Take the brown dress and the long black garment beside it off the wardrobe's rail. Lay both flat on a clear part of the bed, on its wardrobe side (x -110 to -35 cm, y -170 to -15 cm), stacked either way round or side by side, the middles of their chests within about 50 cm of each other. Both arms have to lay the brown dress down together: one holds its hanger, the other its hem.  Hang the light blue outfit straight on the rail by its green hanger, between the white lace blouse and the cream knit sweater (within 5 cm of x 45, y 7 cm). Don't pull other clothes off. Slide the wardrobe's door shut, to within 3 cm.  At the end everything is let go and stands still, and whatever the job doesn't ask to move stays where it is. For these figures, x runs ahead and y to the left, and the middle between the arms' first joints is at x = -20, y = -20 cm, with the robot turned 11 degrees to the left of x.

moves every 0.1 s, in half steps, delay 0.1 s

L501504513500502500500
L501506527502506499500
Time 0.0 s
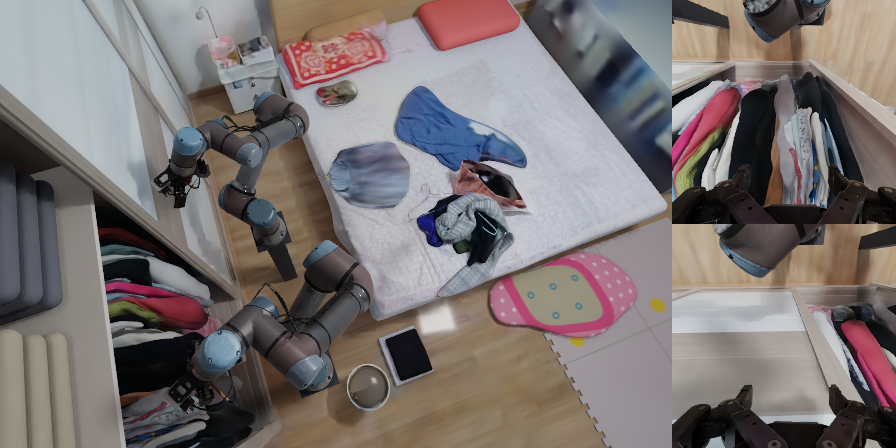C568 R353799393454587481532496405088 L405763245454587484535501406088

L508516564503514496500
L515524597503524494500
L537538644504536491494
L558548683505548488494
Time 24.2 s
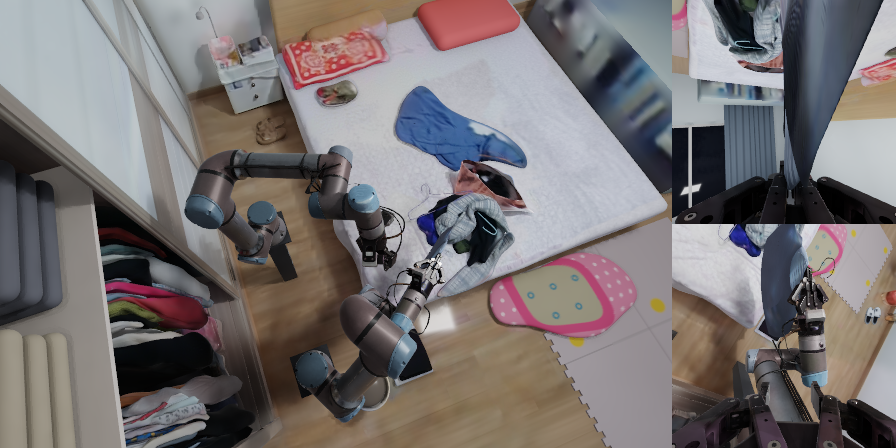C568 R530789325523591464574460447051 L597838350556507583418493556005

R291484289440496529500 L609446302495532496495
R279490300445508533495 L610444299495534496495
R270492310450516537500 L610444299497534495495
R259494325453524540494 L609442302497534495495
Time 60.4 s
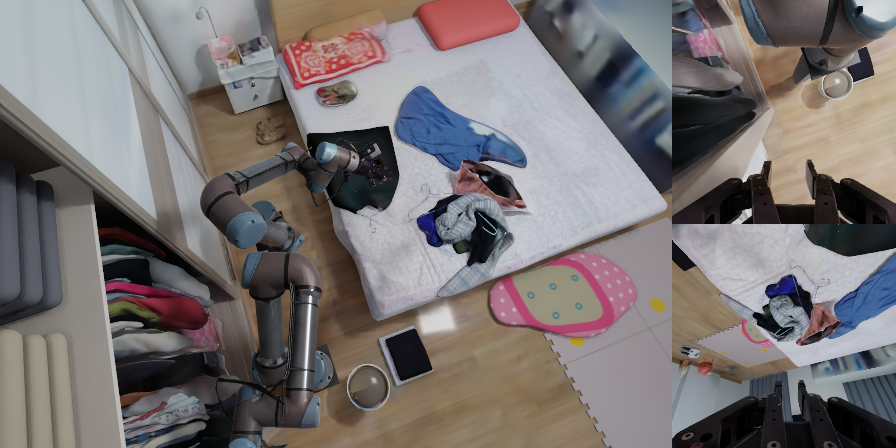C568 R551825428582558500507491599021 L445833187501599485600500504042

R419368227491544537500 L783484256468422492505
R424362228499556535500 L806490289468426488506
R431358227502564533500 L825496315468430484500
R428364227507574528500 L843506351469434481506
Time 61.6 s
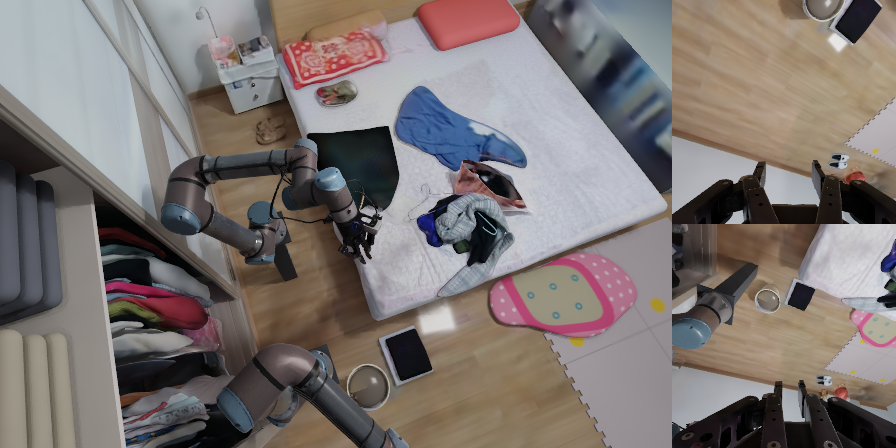C568 R517785324533576445584504555021 L569839140549581469559494581056

R320466246478588498500 L831578647486438458505
R301472258477588499500 L809586685489436456505
R289476269474588498500 L790594712491436455505
R273480285470586500500 L756602747494434453505
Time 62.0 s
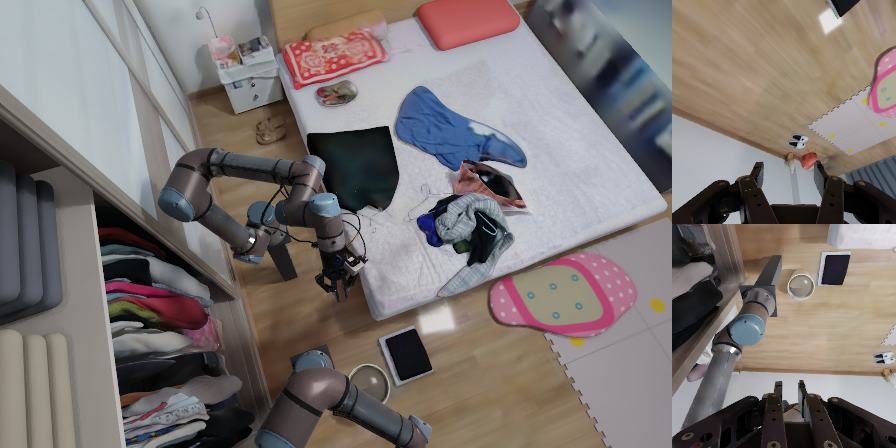C568 R495781294510571430598506520021 L609848158570569481535491593061

R260484299469586501500 L729608771495432450500
R247484316467584502500 L686612797499430448506
R236486331465582503500 L649616818500430447505
R227484350464582506500 L597616835502428446505
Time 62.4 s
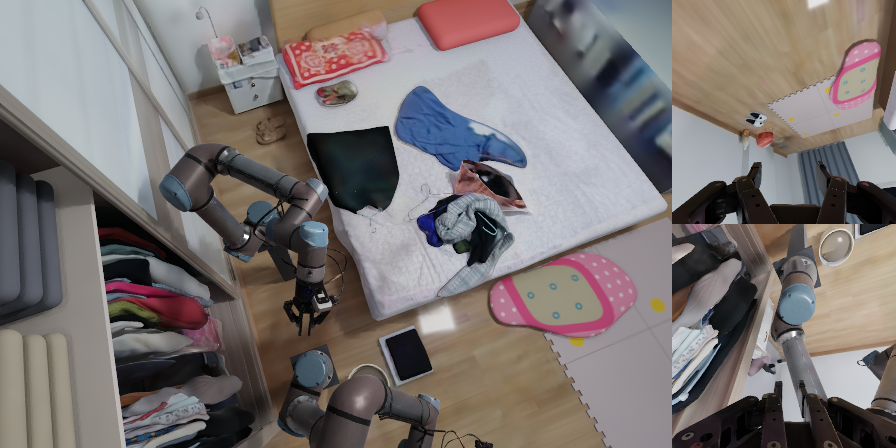C568 R467779269483561423598507484021 L636861190585552502505488599065

R218480364465580508500 L554616848502426446505
R210476382465578511500 L498612851504426445505
R204474397466576512500 L455610850504424445505
R200470413467576514500 L410600827506428449506
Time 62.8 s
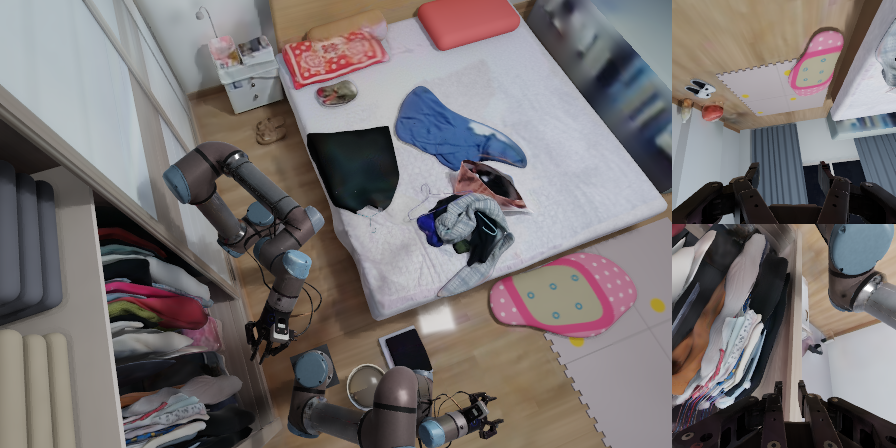C568 R433776253456548425587505452021 L643875232590531530472490595070

R197468424469574515500 L379592805507430450505
R195462434470572517500 L367576755506440458500
R197458440470568517500 L363564711506448465500
R197456437474564519500 L384546654503460473500
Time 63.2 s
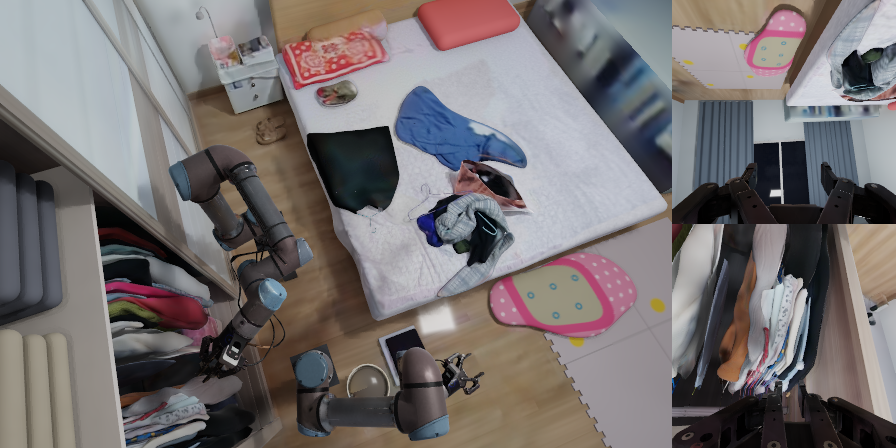C568 R397773243431536437568502427021 L630885267583513555445496584075

R199456432477560520500 L406534612503470480500
R211462425482552521500 L438522569502480487500
R224470420485546522500 L462512539501488493500
R249482431488538520500 L479506521501494497500
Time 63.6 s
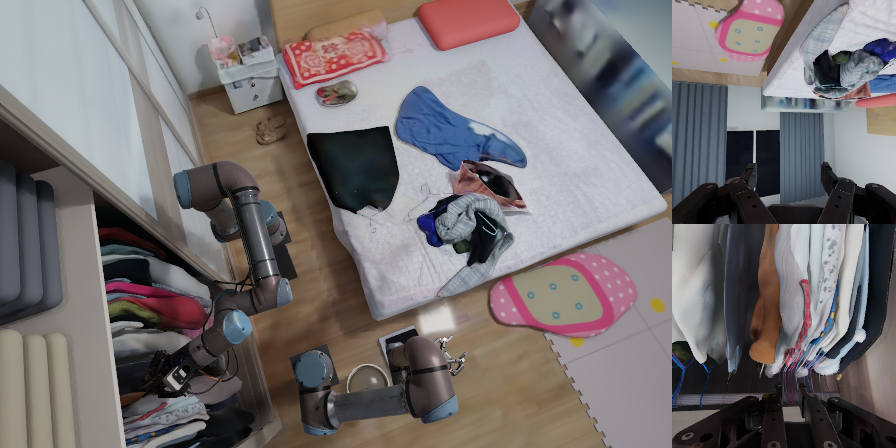C568 R362767234416524452549499413021 L620889279576506564436499577075

R271492442490534519500 L490504510
R306502459493528516500 L494502506
R336508472496522514500 L496502505
R377510484497516511500
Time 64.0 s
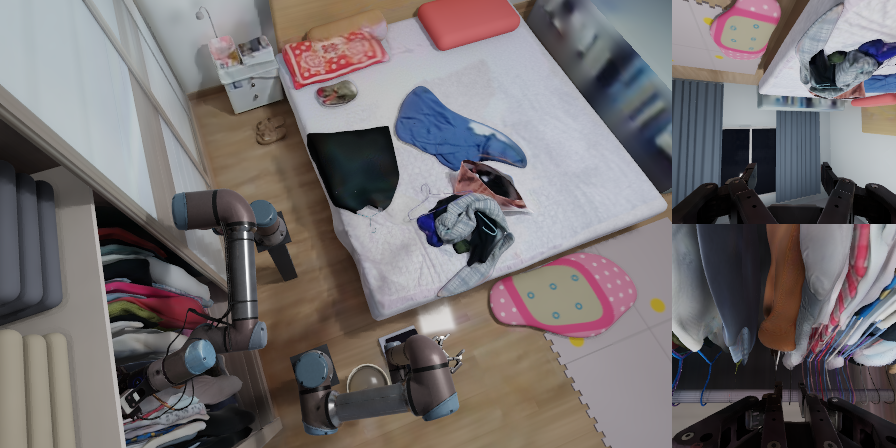C568 R338766228409516462538499408021 L618889280576505565435500576075

R408510492498512508500
R442506495498508505500
R467504498
R481502499
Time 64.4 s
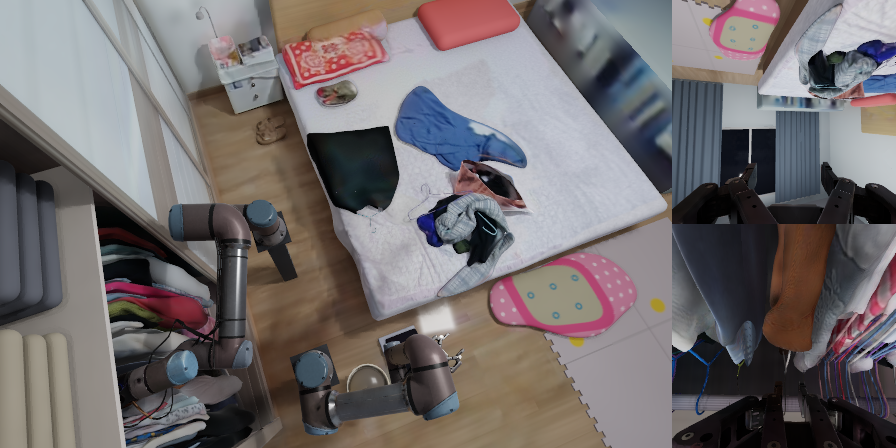C568 R326767226406513467533499406021 L618889281576505565435499576075

R491502500
R496502500
hold
hold
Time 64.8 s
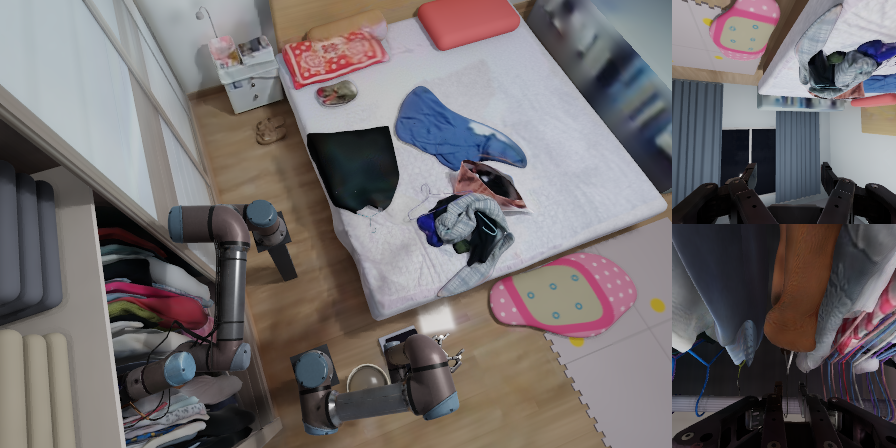C568 R324767226406512468532499405021 L618890281576506565435499576075

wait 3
R495500498
R488502495
R472504490
R457508485
R435510479
R419514474
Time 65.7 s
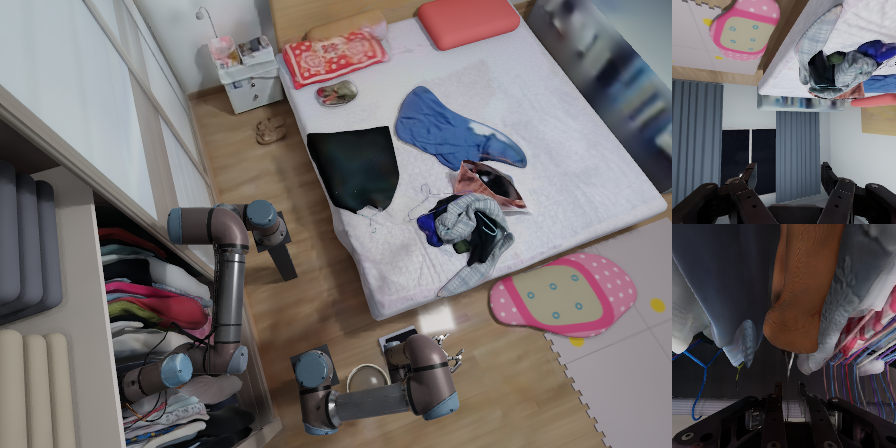C568 R321768225406512468532499405021 L618890281576506565435499576075

R410514470
R406516470
R415514471
R426512475
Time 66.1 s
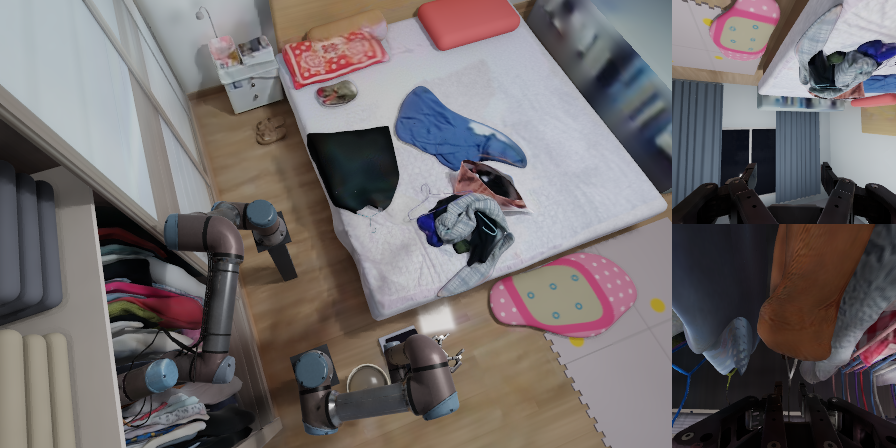C568 R311770222406512468532499405021 L618890281576506565435499576075

R444508481
R458506487
R475504491
R485502494
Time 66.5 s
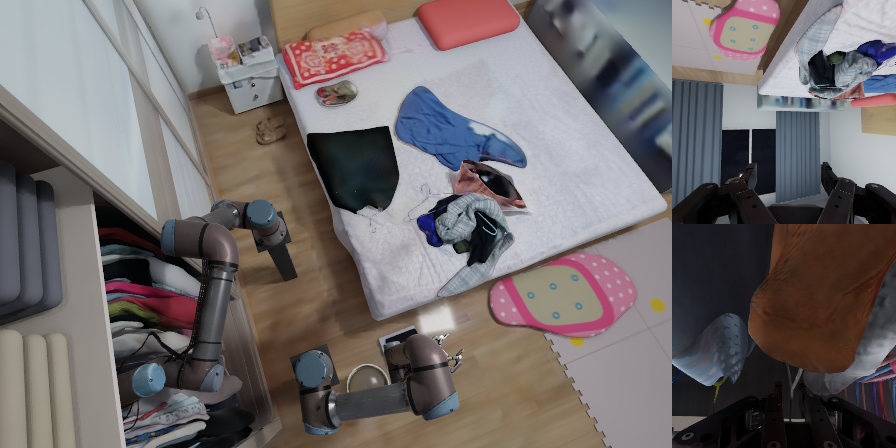C568 R303771220406512468532499405021 L618890281576506565435499576075

R494500497
hold
hold
R499500498500500500479
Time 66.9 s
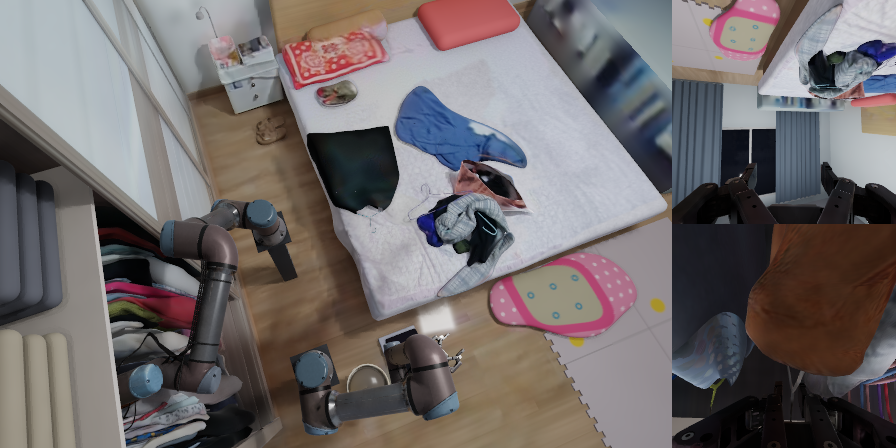C568 R302771219406512468532499405021 L618890281576506565435499576075

R500500500500500500479
R500502500500500500479
hold
R500502500500500500487
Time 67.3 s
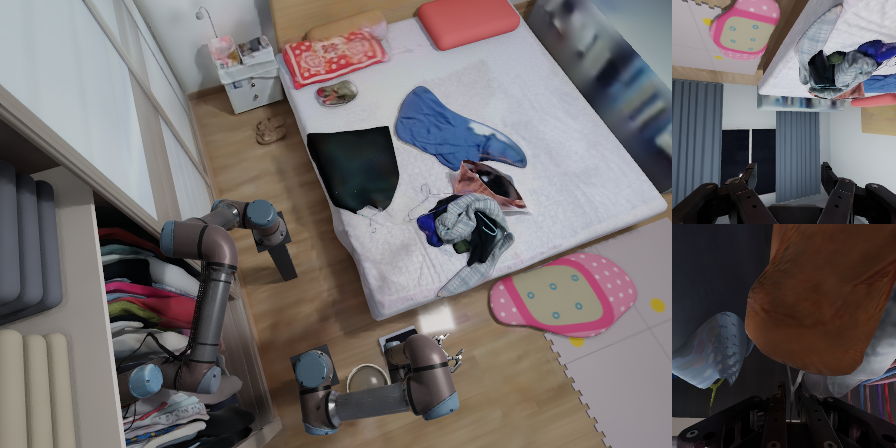C568 R302771219406512468532499405004 L618890281576506565435499576075

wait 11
R500496500
R502492499
R503480501
R505470502
R515456506
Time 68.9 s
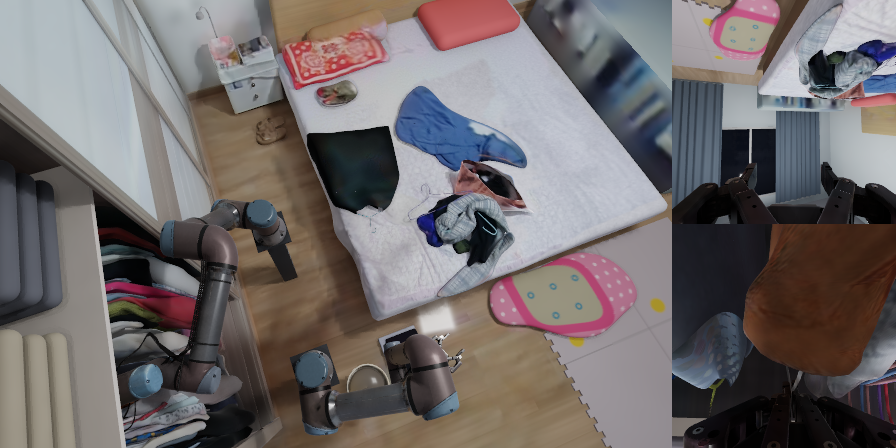C568 R302771219406512468532500405003 L618889281576506565435499576075

R524446510
R546450520
R566460528
R573472528
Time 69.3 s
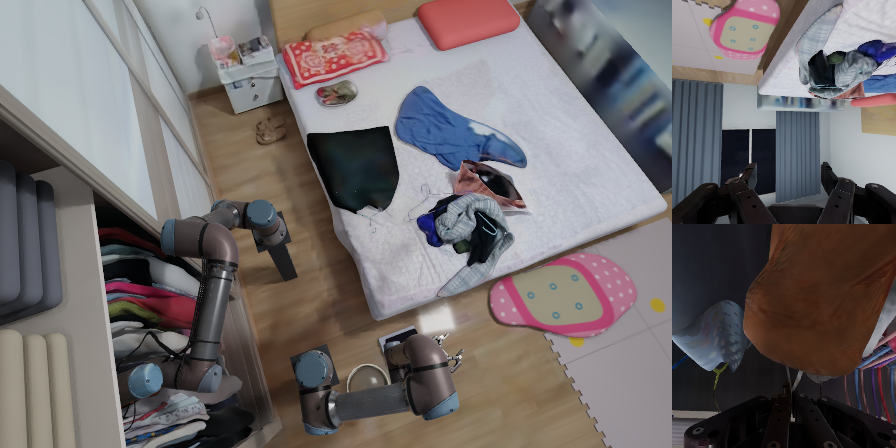C568 R306766220406512468532499405003 L618889281576506565435499576075

R574482530
R561486523
R546488520
R531490515
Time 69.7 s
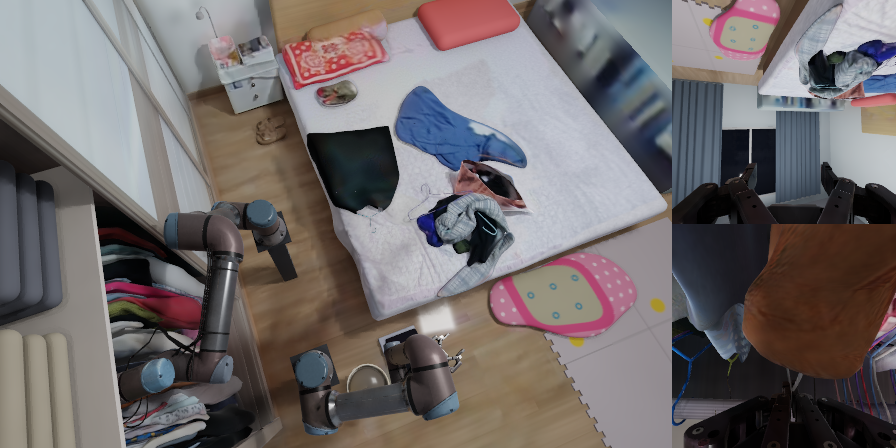C568 R313764223406512468532499405003 L618889281576506565435499576075

R519492510
R510492506
R506492503
R504492503
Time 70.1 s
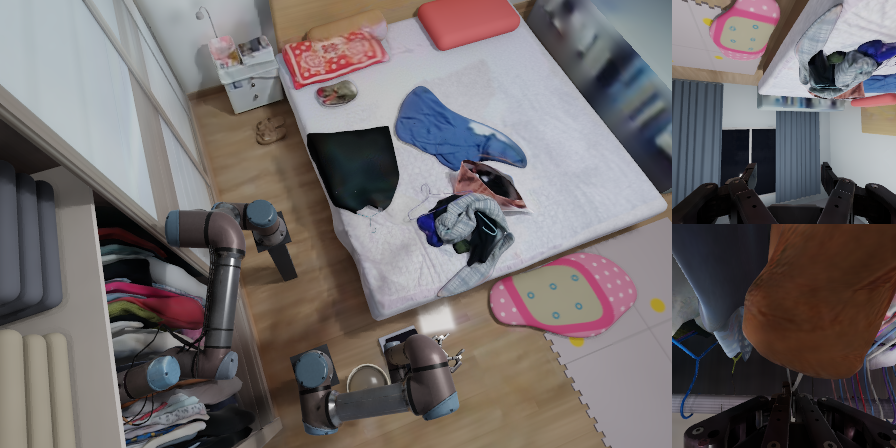C568 R316764224406512468532499405003 L618889281576506565435499576075

R502494503
R501496502
hold
hold
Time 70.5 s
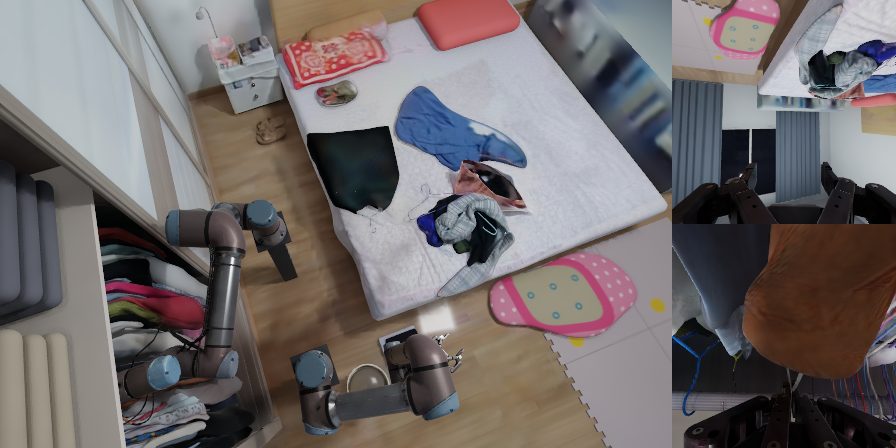C568 R316763224406512468532499405003 L618889281576506565435499576075

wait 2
R511502503
R523502508
R555504520
R584506531502498499497
R628508545
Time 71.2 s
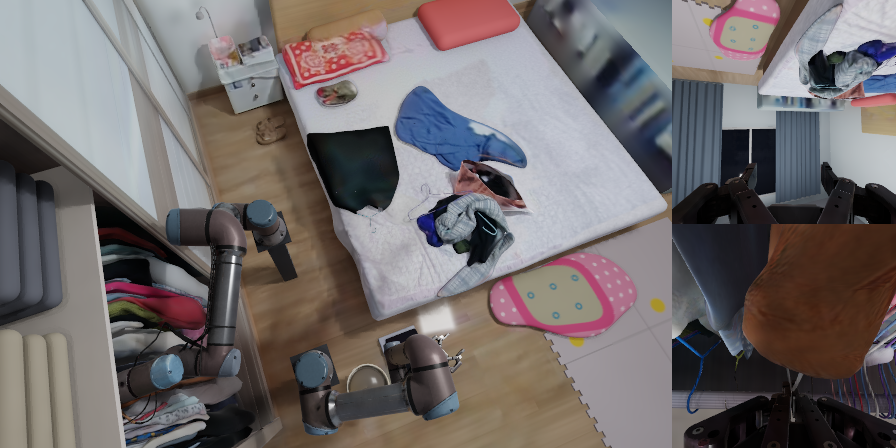C568 R320763226406512468532499405003 L618889281576506565435499576075

R663512558501496497497
R686514566
R700514572501496497497
R693514571
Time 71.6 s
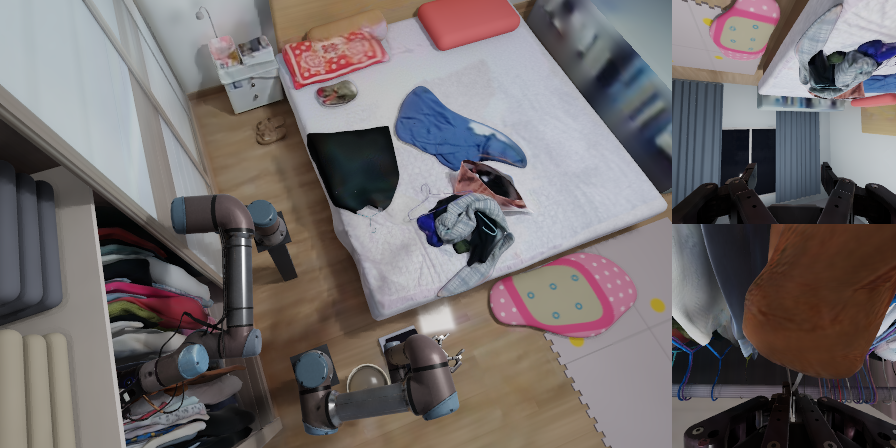C568 R340765232407514467533499406003 L618889281576506565435499576075

R682514568
R664512564503496501497
R649512561
R642512574502494499497
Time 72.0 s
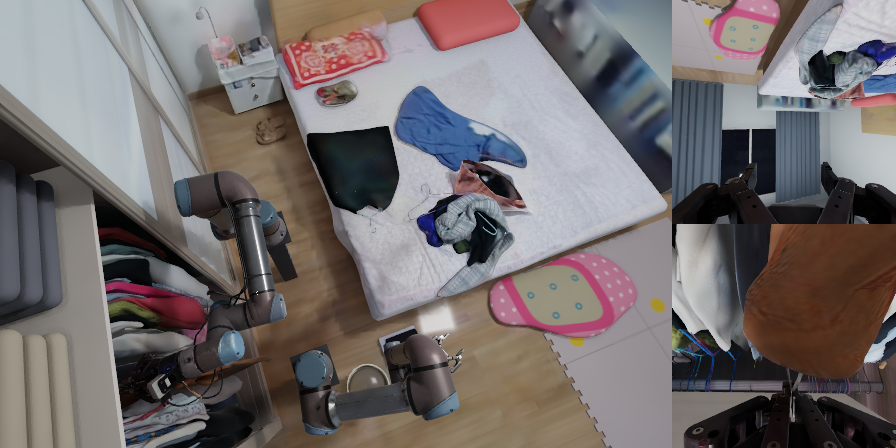C568 R362766240407515466534499406003 L618889281576506565435499576075

R642514586502492499497
R647516620501488497497
R654516650503484496497
R664520683503478494497
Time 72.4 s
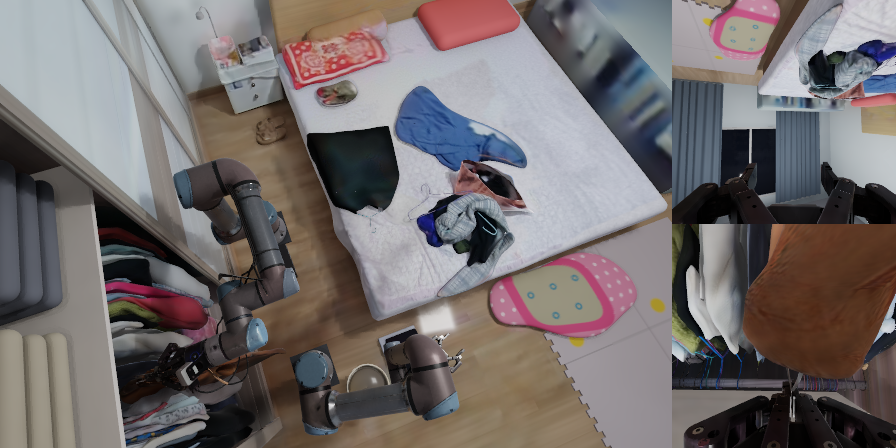C568 R376768248408516463537500407003 L618889281576506565435499576075

R670522712503476494497
R674524730503472494497
R672526739503470494497
R671522734504468495497
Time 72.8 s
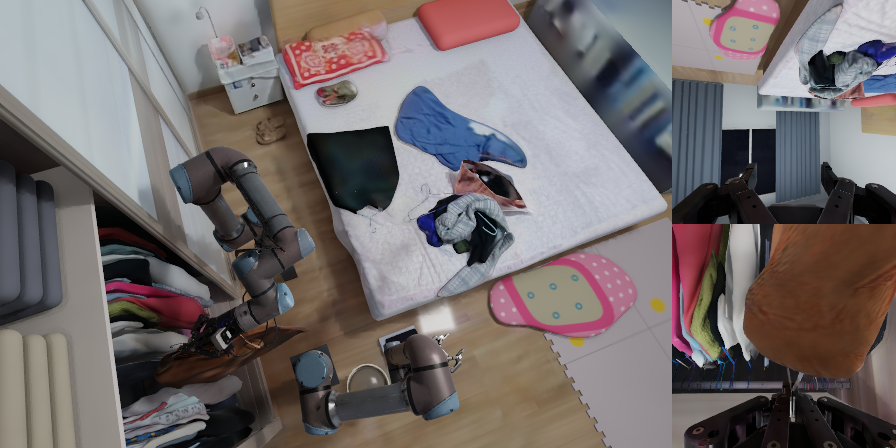C568 R395771267412519456545500411003 L618889281576506565435499576075

R666518721503468496497
R668514704503466496497
R671512693503464496497
R678510685503460496497
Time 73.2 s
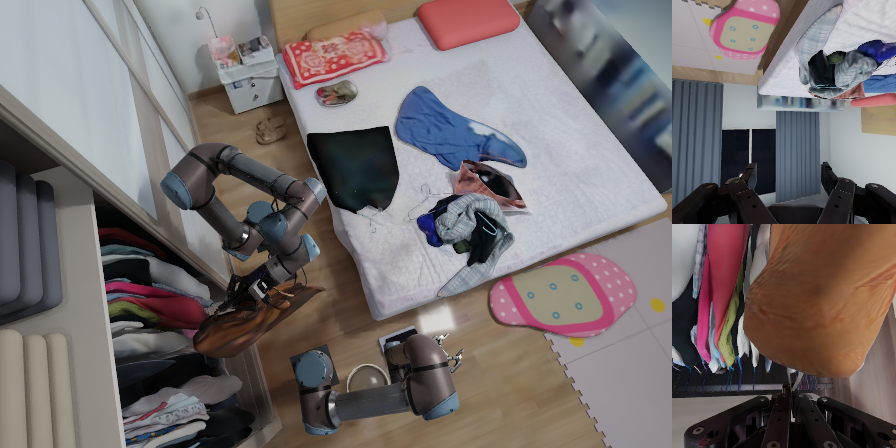C568 R419773297421523443559499419003 L618889281576506565435499576075

R683510680503456498497
R689510674502452499497
R694510671502448499497
R700510666502442499497
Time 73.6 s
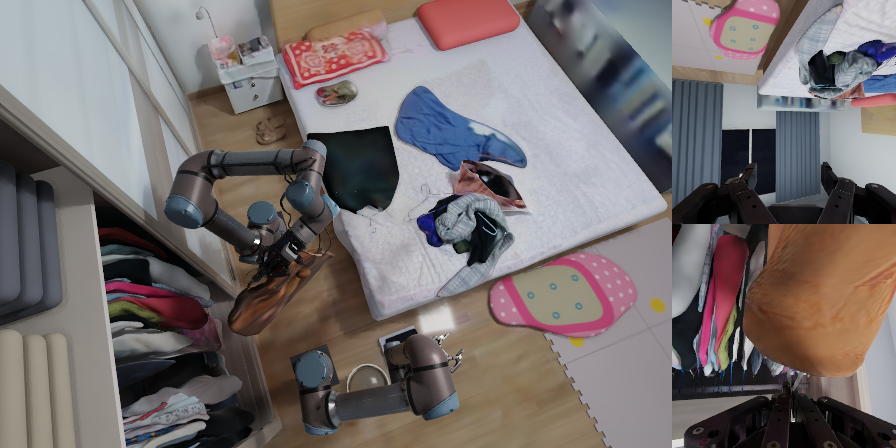C568 R439775315432524431571499430003 L618889281576506565435499576075

R705510663502436499497
R711510657502430499497
R715510655502424499497
R716508650502420499497
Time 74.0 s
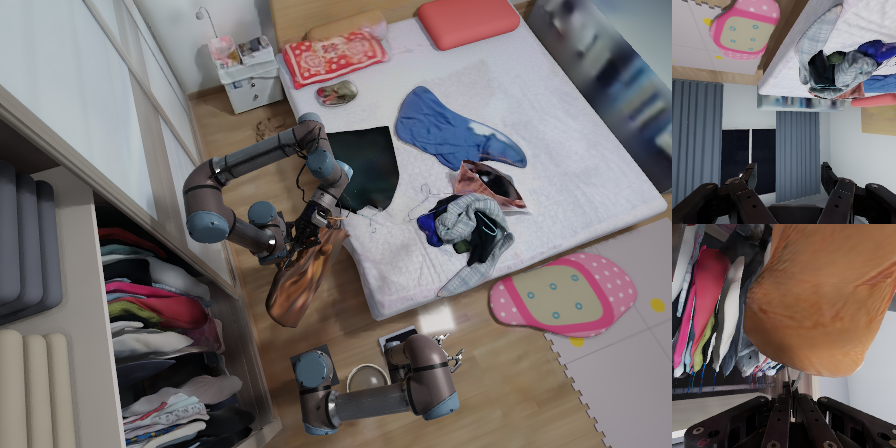C568 R464776334452525416587499450003 L618889281576506565435499576075

R717508647502416499497
R714506642502412499497
R709504638500408500497
R704500632500404500497
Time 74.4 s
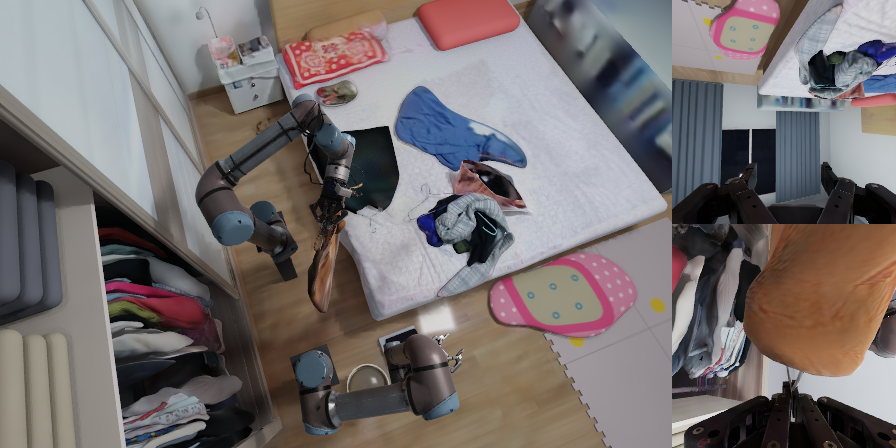C568 R493777353488526404599499488003 L618889281576506565435499576075

R698496626500402500497
R688494620500400500497
R680492613500400500497
R659490601497408499497
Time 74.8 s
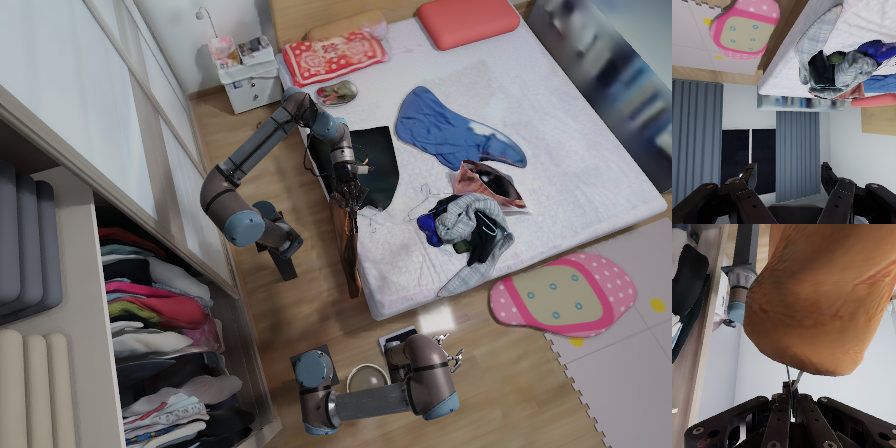C568 R514777366523527407597499524003 L618889281576506565435499576075

R644488589497416499497
R619486574496428497497
R600486561496438497497
R584486547496448497497
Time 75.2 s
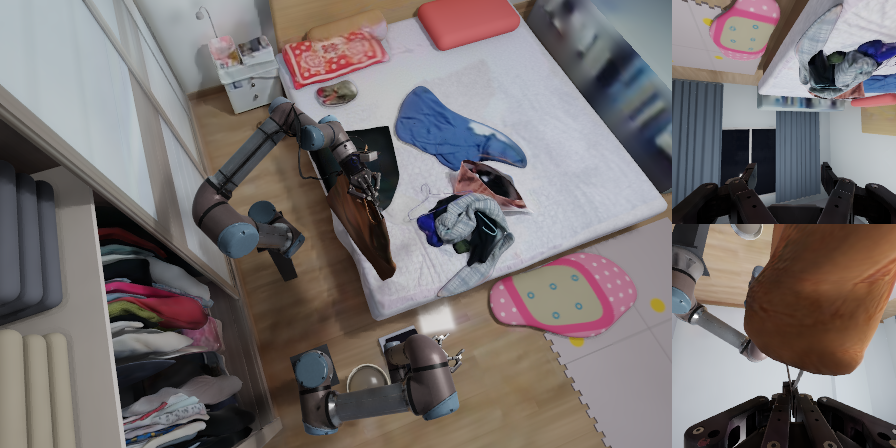C568 R533777377555528421582499557003 L618889281576506565435499576075

R572486538496454497497
R565488530498458497497
R563488527498458497497
R570488527498452497497
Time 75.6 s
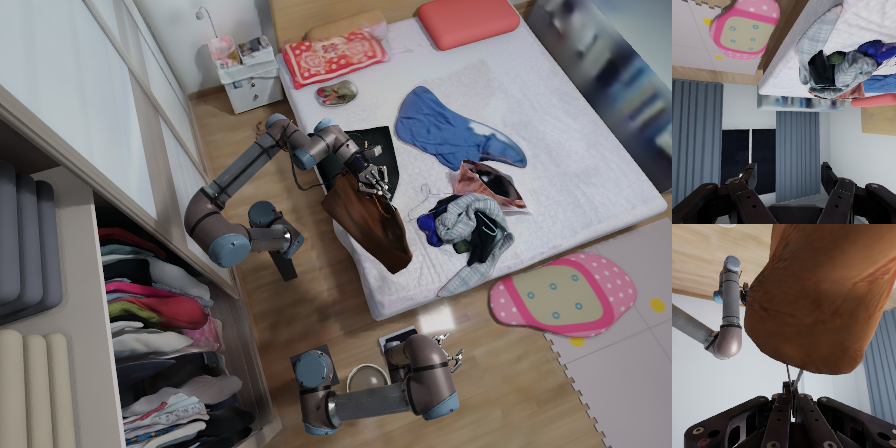C568 R542776383570527434569498572003 L618889281576506565435499576075

R577488531497446495497
R595486534497434495497
R610484542497420490497
R632478543496402489497
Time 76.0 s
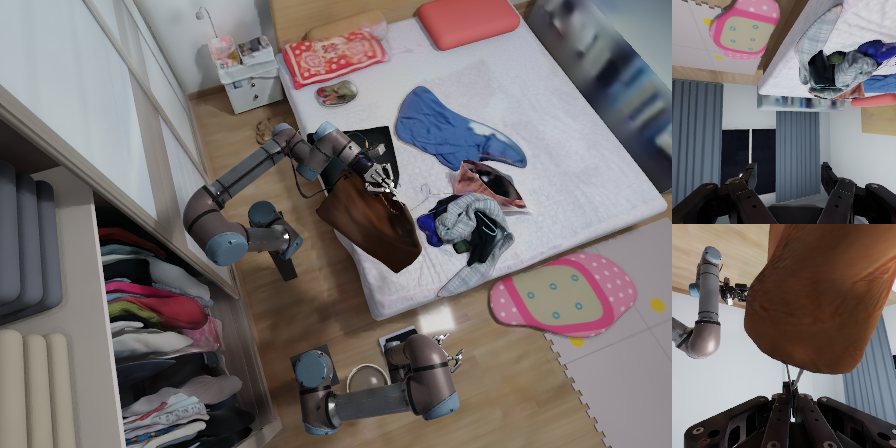C568 R548775386578528444559498580003 L618889281576506565435499576075

R651470549495386482497
R664460548494372476497
R672448546492364470497
R668436544492362465497
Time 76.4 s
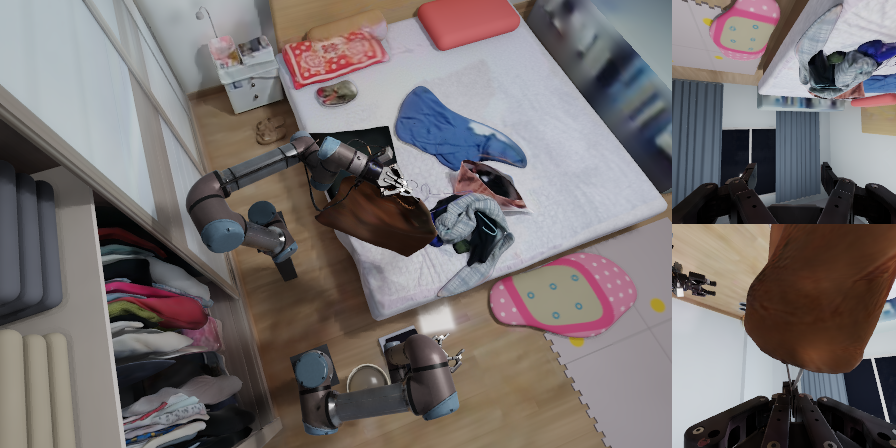C568 R564777391593529478525494597003 L618889281576506565435499576075

R665438537493362467497
R654444531494366469497 L500504512501500497500
R644452525496372472497 L501508522499498494500
R626462517498384476497 L495522558499496487500
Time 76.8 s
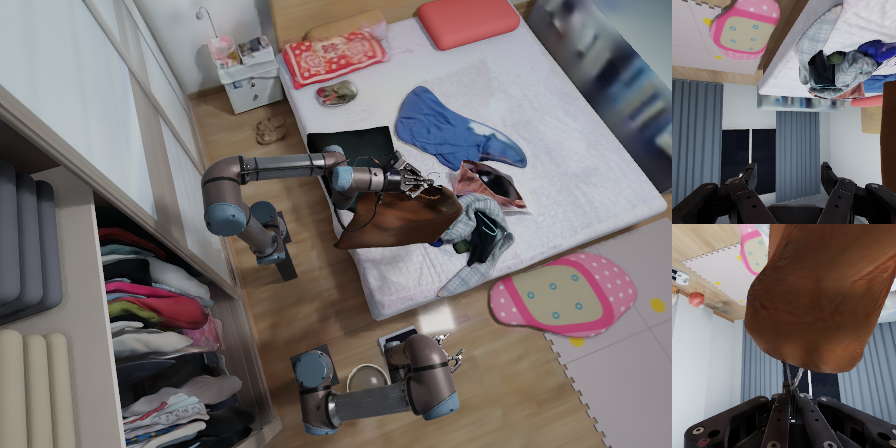C568 R581771396596520518482495598003 L618890281576505565435500576075

R609470510498396480497 L491534590501494481500
R582480503500418484497 L472550635503492473500
R555488497500440488497 L454564672507490467500
R532496496501462493497 L420578693511490462500
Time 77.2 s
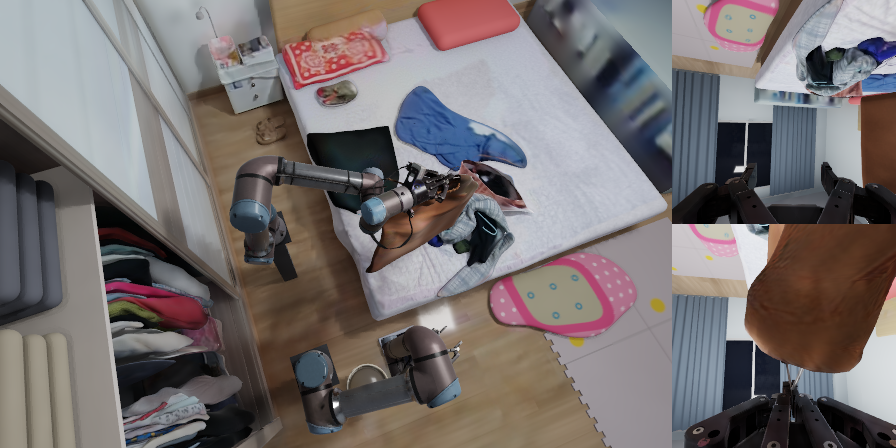C568 R594767398583513554445498584003 L617894293574498567433505574075

R518498495500480496497 L392588704516488459500
R510500497499490498497 L355594693523488460500
R505500497 L326598677529486461500
L299602649536488462500
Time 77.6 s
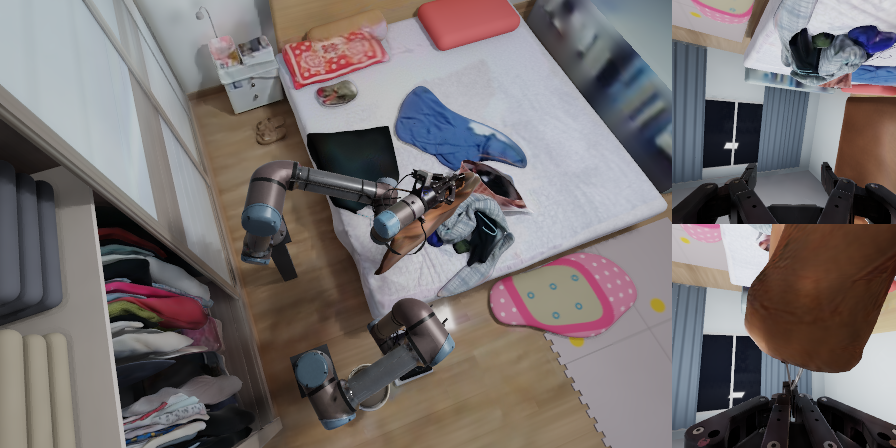C568 R596767398578512561439499579003 L606903315570483570431511572075

L280602623541488463500
L267606595548492462500
L259610572553496464500
L276606574552506466500
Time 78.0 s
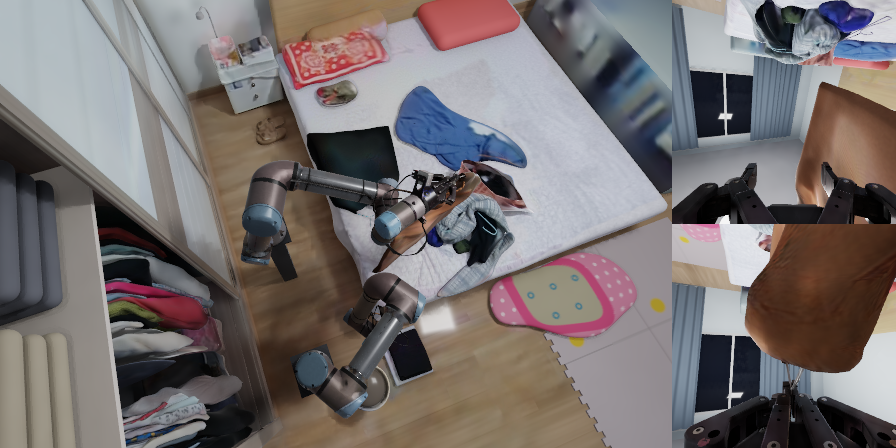C568 R596767397578512561438499579003 L577916334560458568430512570075

L297602583548516471500
L330596594539522483500
L355590606529526491500
L382582600519524501500
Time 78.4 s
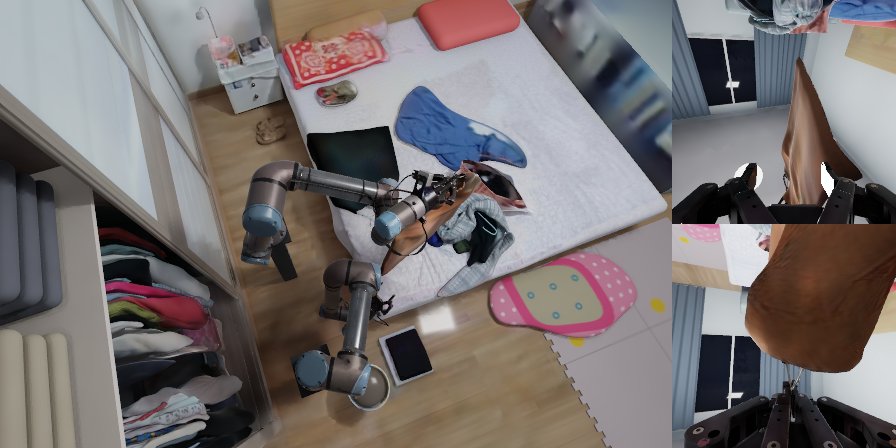C568 R596767397578512561438499579003 L556926343557439555435507575075

L398574593510520506500
L424558572504514507500
L443544554502510508500
L464530534500506504500
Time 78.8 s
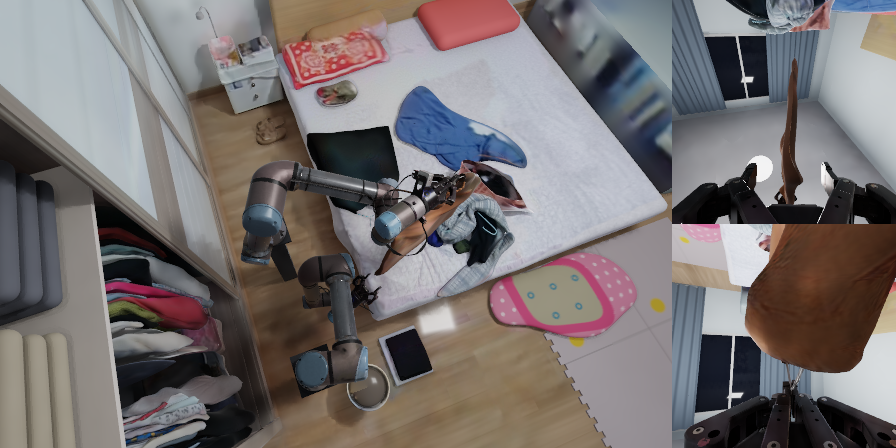C568 R596767397578512561438499579003 L542935355563437546442501581075

L478518519
L490510510
L494506506
L497504502
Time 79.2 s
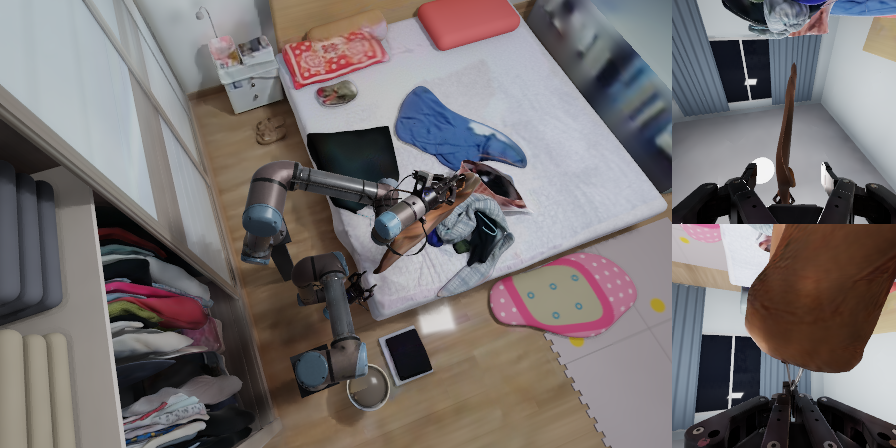C568 R596767397578512561438499579003 L540937357564438545443501582075

hold
hold
hold
hold
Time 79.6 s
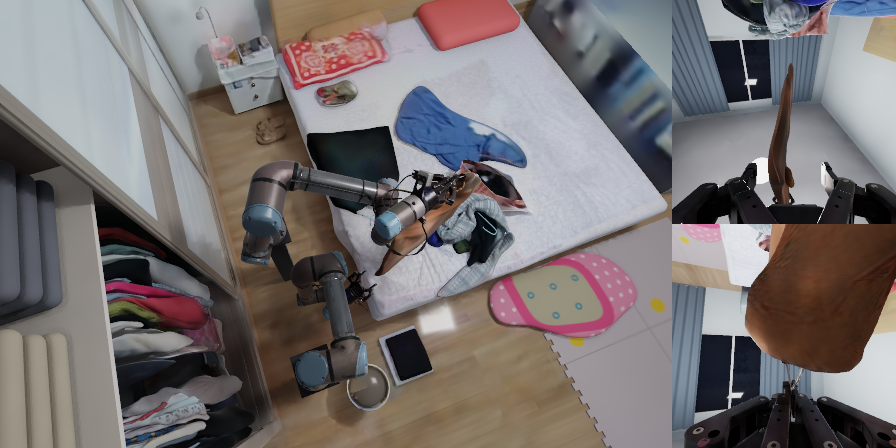C568 R596767397578512561438499579003 L539937358564438545443501582075

hold
hold
hold
hold
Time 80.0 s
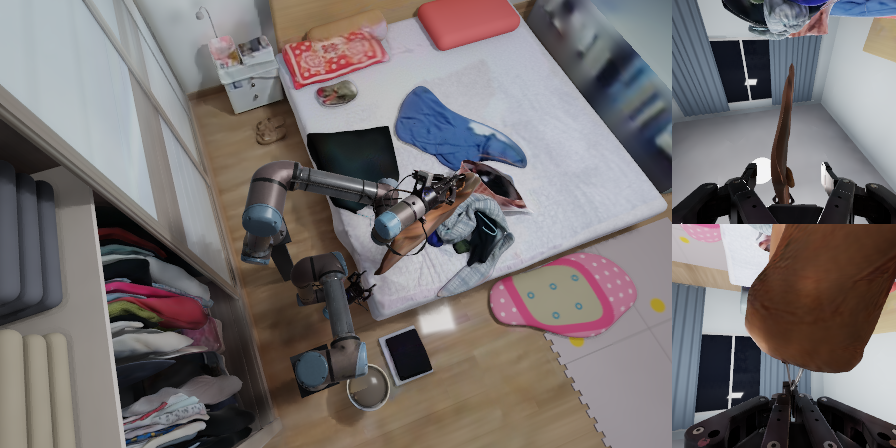C568 R596767397578512561438499579003 L539937357564438545443501582075

hold
hold
hold
hold
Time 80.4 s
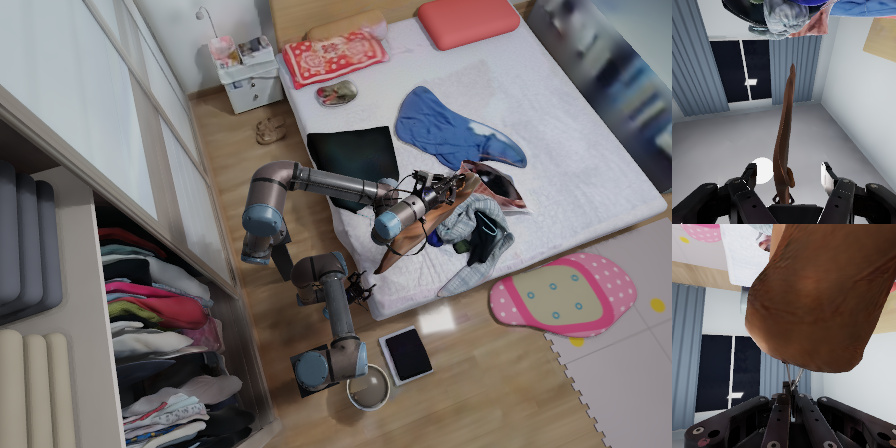C568 R596767397578512561438499579003 L539937357564438545443501582075

hold
hold
hold
hold
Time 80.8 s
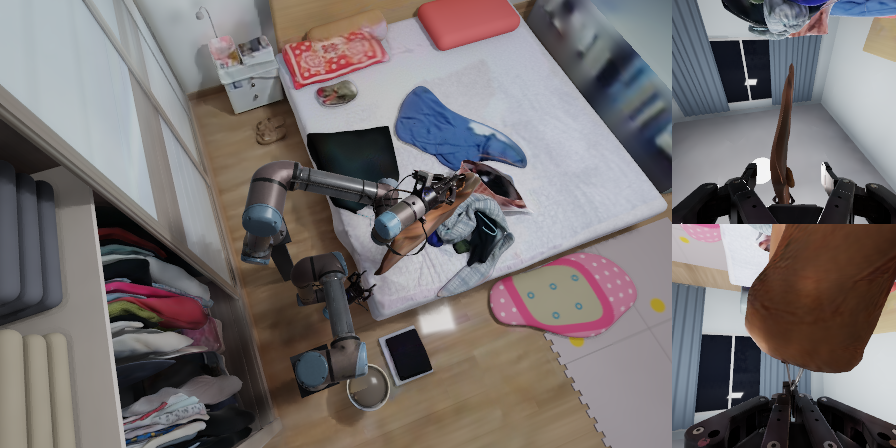C568 R596767397578512561438499579003 L539937357564438545443501582075

hold
L504496500
L508494502
L520484503
L531476506
L544464512501498502500
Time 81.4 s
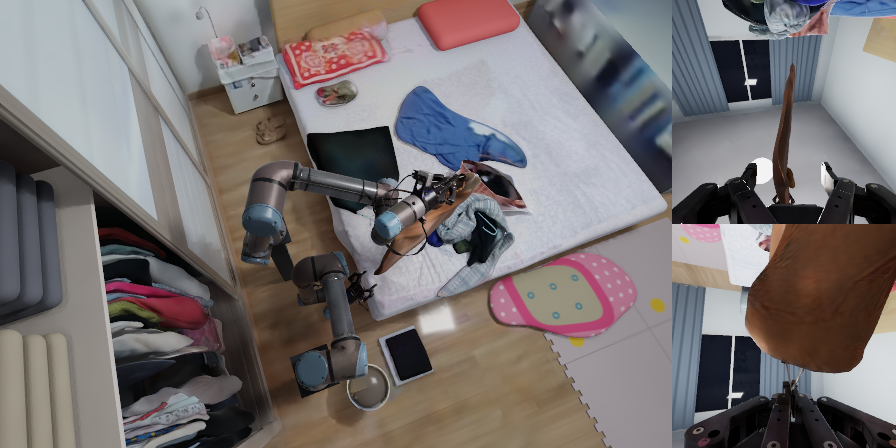C568 R596767397578512561438499579003 L541936358564438545443501582075

L554456516
L559450524
L560446530
L554450532
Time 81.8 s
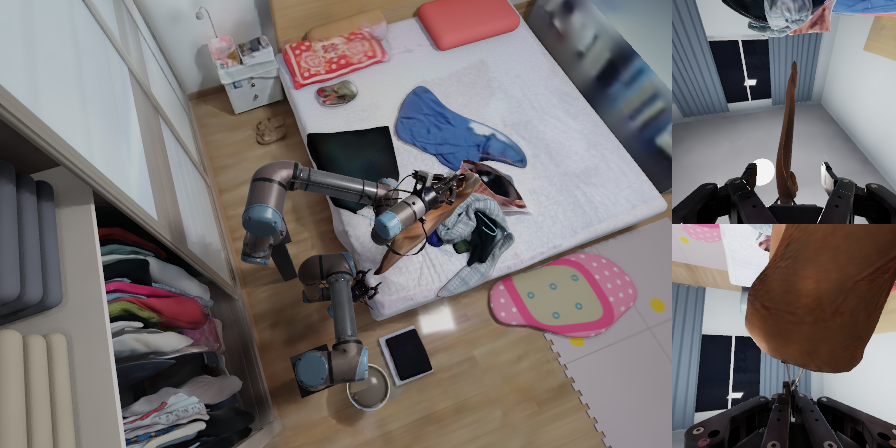C568 R596767397578512561438499579003 L547931360564438545443500582075

L549454530
L537464525
L529472518
L518482513
